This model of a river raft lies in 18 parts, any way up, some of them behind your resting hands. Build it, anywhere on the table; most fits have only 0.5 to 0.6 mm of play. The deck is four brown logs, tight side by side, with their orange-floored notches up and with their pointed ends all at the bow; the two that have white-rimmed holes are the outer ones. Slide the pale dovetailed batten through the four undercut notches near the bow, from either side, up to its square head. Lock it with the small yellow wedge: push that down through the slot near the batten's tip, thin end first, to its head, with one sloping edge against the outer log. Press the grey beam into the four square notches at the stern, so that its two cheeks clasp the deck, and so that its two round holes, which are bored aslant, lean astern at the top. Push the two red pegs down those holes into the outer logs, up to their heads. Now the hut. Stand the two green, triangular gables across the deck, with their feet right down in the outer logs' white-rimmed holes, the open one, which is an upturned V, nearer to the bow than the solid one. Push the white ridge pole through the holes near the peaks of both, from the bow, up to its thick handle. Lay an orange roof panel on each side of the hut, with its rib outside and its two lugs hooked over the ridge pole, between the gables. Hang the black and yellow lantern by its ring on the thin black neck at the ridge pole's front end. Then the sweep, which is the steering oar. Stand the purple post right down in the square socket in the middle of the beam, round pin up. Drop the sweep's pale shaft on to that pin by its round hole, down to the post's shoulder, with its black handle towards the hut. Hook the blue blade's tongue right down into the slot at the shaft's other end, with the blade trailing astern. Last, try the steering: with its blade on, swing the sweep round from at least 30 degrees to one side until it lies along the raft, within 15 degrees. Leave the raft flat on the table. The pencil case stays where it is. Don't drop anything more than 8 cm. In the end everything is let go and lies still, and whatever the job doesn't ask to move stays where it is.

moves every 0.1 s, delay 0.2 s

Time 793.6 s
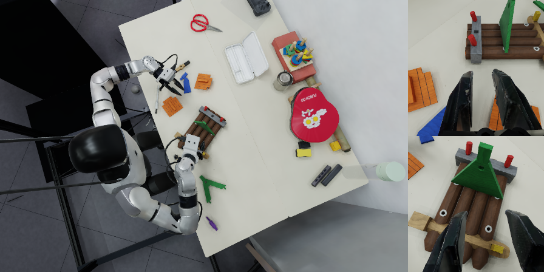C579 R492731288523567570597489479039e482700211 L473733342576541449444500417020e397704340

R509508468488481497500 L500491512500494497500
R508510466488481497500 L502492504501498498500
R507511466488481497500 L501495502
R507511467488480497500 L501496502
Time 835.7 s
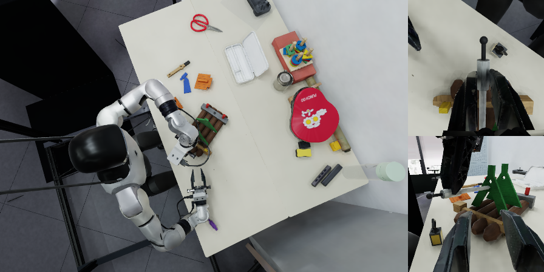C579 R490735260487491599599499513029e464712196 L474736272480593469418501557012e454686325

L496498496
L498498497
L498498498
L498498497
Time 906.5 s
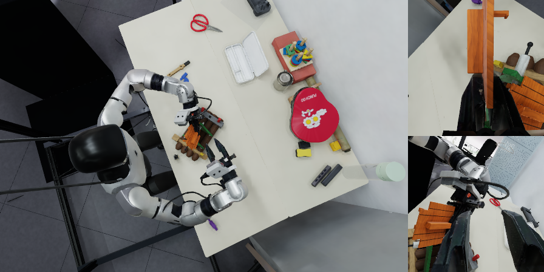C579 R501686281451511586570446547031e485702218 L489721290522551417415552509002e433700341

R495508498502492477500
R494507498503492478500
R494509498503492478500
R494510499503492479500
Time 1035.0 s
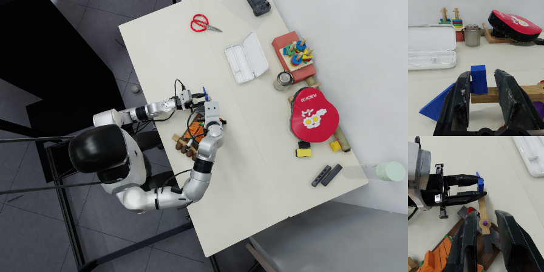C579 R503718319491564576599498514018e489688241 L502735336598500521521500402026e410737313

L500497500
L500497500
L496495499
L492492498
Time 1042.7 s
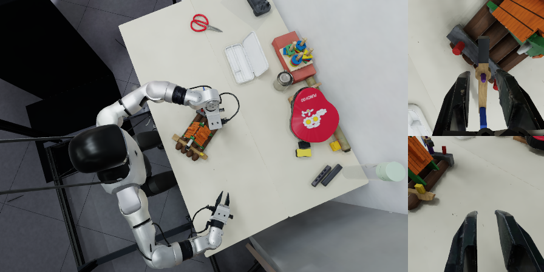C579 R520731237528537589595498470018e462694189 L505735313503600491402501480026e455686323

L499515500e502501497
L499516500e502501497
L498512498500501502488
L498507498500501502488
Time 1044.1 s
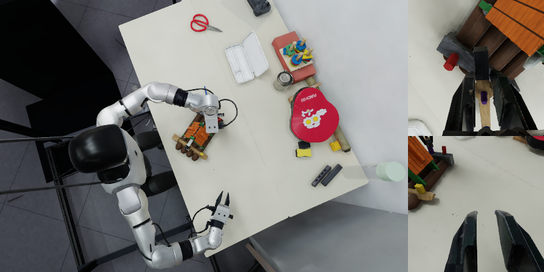C579 R520731237528537589595498470018e462694189 L503742312501600492400501499015e455688323

L495501503501522500500
L496501503501522500500
L495501503501522500500
L496500503501522500500
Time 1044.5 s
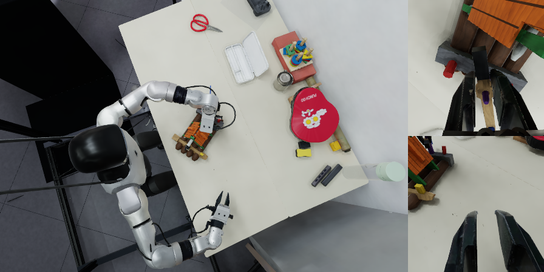C579 R520731237528537589595498470018e462694189 L502742313500600492403502525015e455688324

L495501503501522500500
L496501504501521500500
L495501503501522501500
L496501503501522501500
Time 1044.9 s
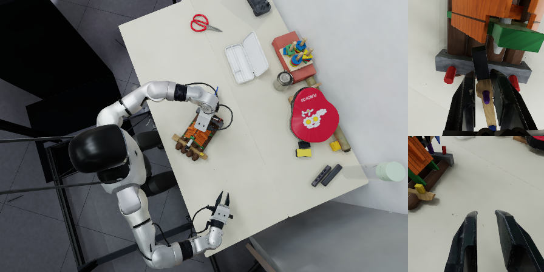C579 R520731237528537589595498470018e462694189 L500742314498600492413502549015e455689324

L497500503501514501511
L498500503500507500511
L499500502500501500507
hold
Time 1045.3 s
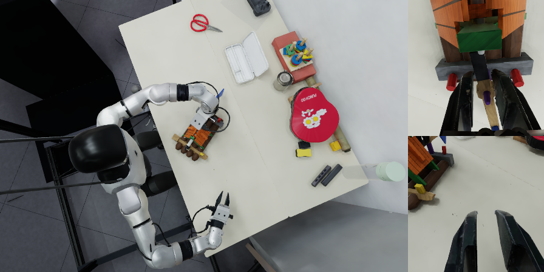C579 R520731237528537589595498470018e462694189 L500742314496600494423501564025e457690322

hold
hold
L499494501
L500488501
L500481501
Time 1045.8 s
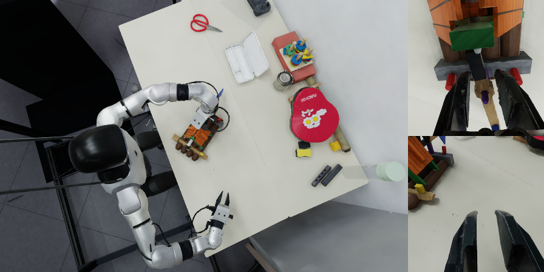C579 R520731237528537589595498470018e462694189 L499742315496600494424501564025e456689322

L502477498e501484497
L502475498e501483496
L500477500
L499487500
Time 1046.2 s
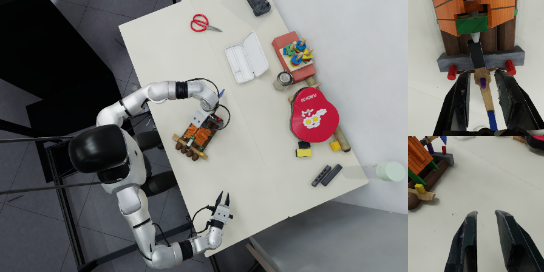C579 R520731237528537589595498470018e462694189 L500734315497600495423501564026e456686322

L500493499
L500497499
L501498499
L501498499
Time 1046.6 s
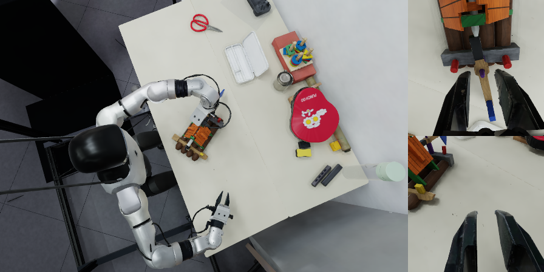C579 R520731237528537589595498470018e462694189 L499731316496600494423501564026e456684321

hold
hold
hold
hold
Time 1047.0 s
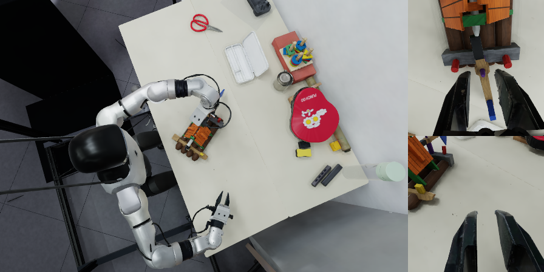C579 R520731237528537589595498470018e462694189 L500731315496600494423501564026e456684321

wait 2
L496501504496496499500
L491501508493492499500
L488501510489487498500
L488503507487486498500
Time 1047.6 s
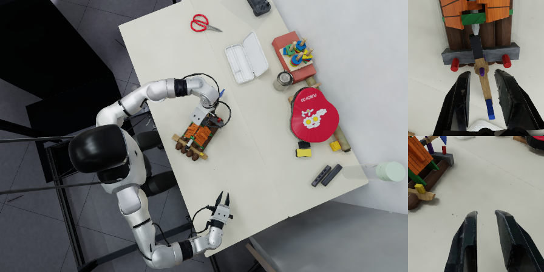C579 R520731237528537589595498470018e462694189 L499730318498600491420504560026e454683324

L488504508486484498500
L488503507485484498500
L488502507485483497500
L489501507485483497500e476497517
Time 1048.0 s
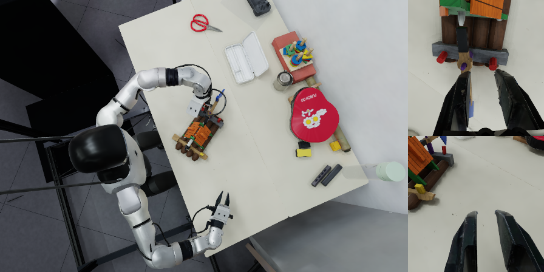C579 R520731237528537589595498470018e462694189 L494731322503597476410513542026e446682333

L489500508485484497500e476498515
L488502509485484498500
L487501511485483497500
L487501511485483497500
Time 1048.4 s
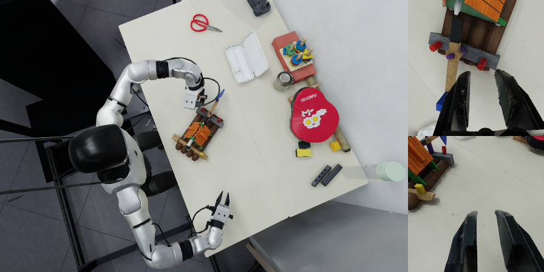C579 R520731237528537589595498470018e462694189 L490731326513592462404522520026e437682339

L487501510485483497500
L488501510485484497500
L488500511485483497500
L489499511485483496500
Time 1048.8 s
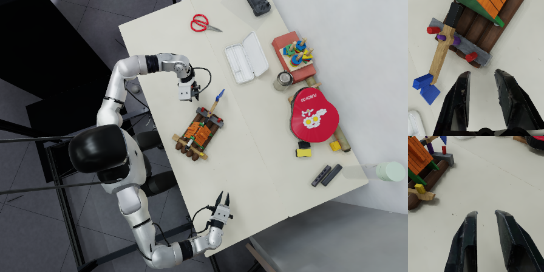C579 R520731237528537589595498470018e462694189 L485732331525584452404526495026e428683342

L489498511485483496500
L489498510485484496500
L490498511485484496500
L490499511485483496500
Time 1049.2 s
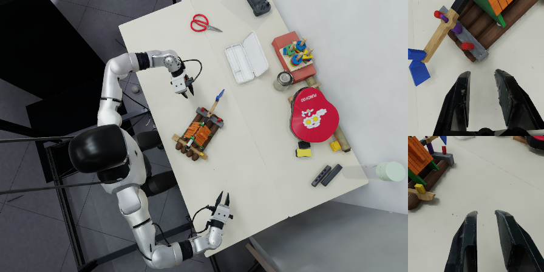C579 R520731237528537589595498470018e462694189 L481732336539574445408526470026e421684344

L490499512486482496500
L490498511486482496500
L490498511486483496500
L490499510485483497500
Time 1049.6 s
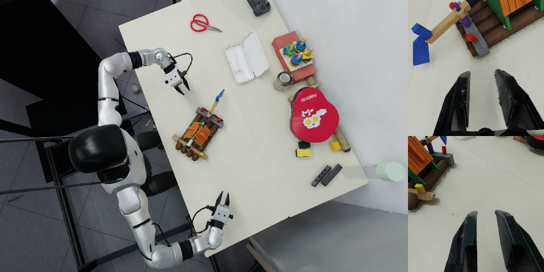C579 R520731237528537589595498470018e462694189 L477732340553563444418523448026e415685344

L491499510486483497500
L492499509487484497500
L495499507490488497500
L495499506491488498500
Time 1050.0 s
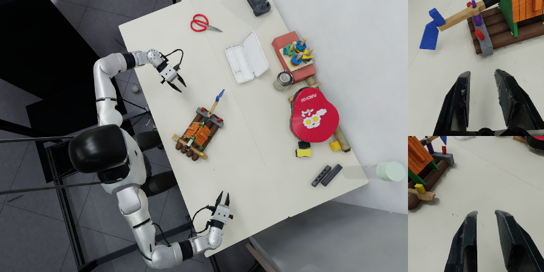C579 R520731237528537589595498470018e462694189 L474732343566553446431515429026e410685344

L495500507490487498500
L494501506491488499500
L494501506489487498500
L493500507488485498500
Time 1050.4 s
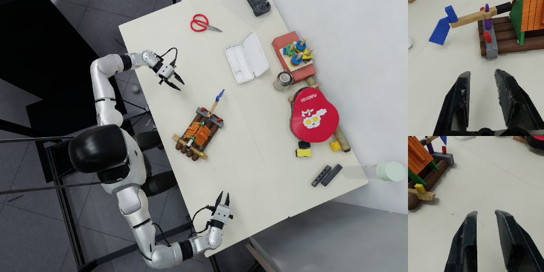C579 R520731237528537589595498470018e462694189 L473731345574545451442508419026e408685344

L494500505491488498500
L497500503496494499500
L498501501
L497503501
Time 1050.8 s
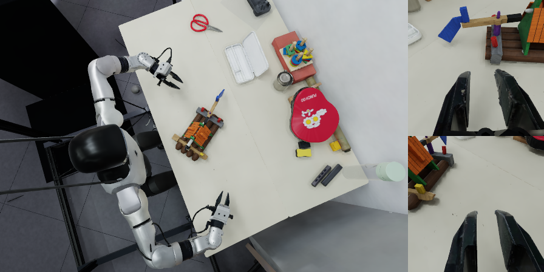C579 R520731237528537589595498470018e462694189 L472731347582538456452501412026e407684343

L497503501
L497503501
L498501501
hold
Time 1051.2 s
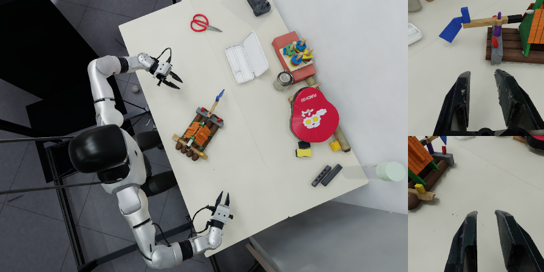C579 R520731237528537589595498470018e462694189 L472731347581539457453501412026e406684343

hold
hold
hold
hold
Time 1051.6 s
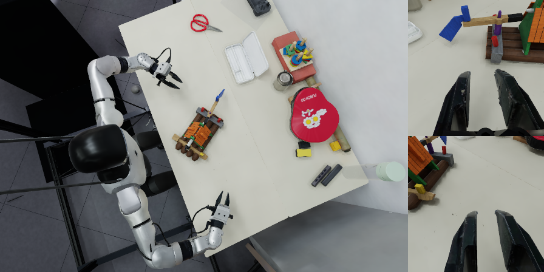C579 R520731237528537589595498470018e462694189 L472731347582539457453501412026e406684343

hold
hold
hold
hold
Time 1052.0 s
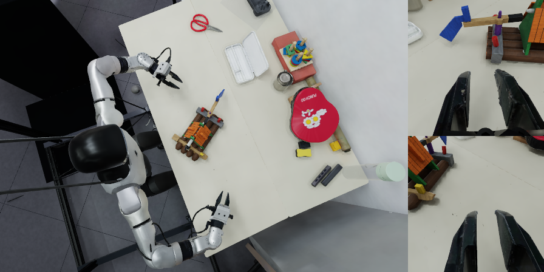C579 R520731237528537589595498470018e462694189 L472731347582539457453501412026e406684343

hold
hold
hold
hold
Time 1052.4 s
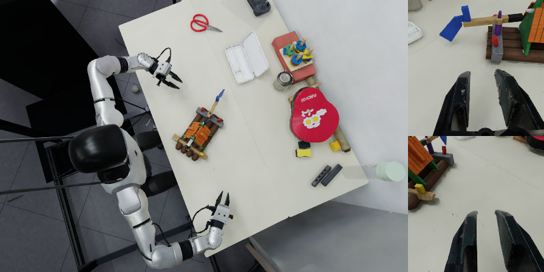C579 R520731237528537589595498470018e462694189 L472731347582539457453501412026e406684343

hold
hold
hold
hold
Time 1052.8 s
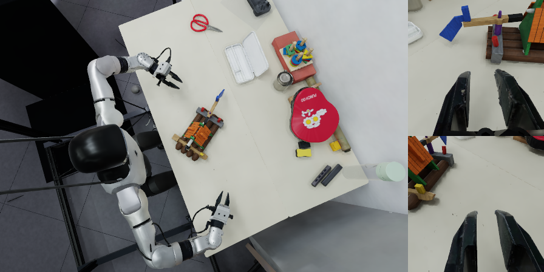C579 R520731237528537589595498470018e462694189 L472731347582539457453501412026e406684343

done
